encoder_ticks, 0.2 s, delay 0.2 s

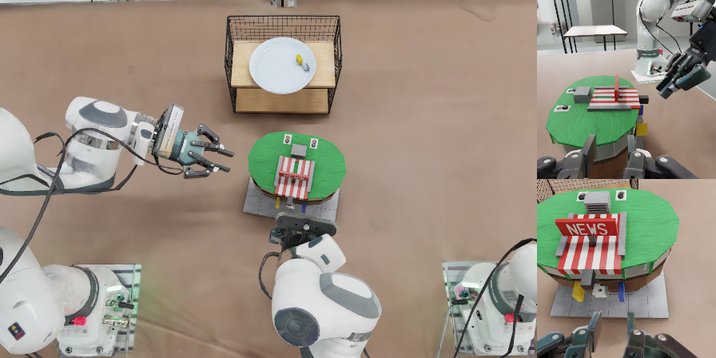R joints -11 -58 96 -131 24 132 82, 143 -26 178, 61 -12 -79, -20 -98 -1, 28. L joints -51 -7 25 -153 -89 119 146, 292 151 224, -19 -91 -37, -98 21 -1, 31. Camera -41 28 1065, 32 2 -95, -1 -100 -3
1928,1390,3144,554,2324,3555,2978,28,1465,1965,2328,303,1037,3400,3711,31

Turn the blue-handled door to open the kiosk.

1921,1370,3145,564,2337,3543,2963,28,1465,1965,2328,303,1037,3400,3711,31
